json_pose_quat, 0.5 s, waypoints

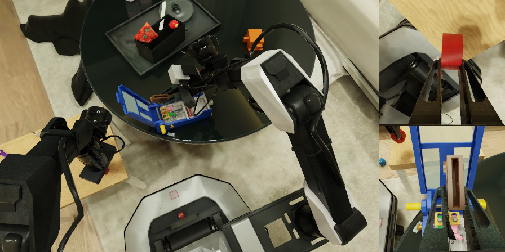R 461 -81 144, 8 94 -34, 100 -8 -1, 14. L 350 151 65, -12 12 -99, 74 -65 -17, 18. Camera 157 -33 742, 31 -13 -94, -39 -92 0
{"right": {"position": [0.461, -0.081, 0.144], "rotation": [0.391, -0.604, -0.553, -0.421], "gripper": 0.014}, "left": {"position": [0.350, 0.151, 0.065], "rotation": [0.077, -0.908, -0.410, 0.031], "gripper": 0.018}}

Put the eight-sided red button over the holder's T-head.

{"right": {"position": [0.461, -0.081, 0.143], "gripper": 0.000}, "left": {"position": [0.366, 0.145, 0.053], "rotation": [-0.050, -0.948, -0.267, 0.168], "gripper": 0.004}}
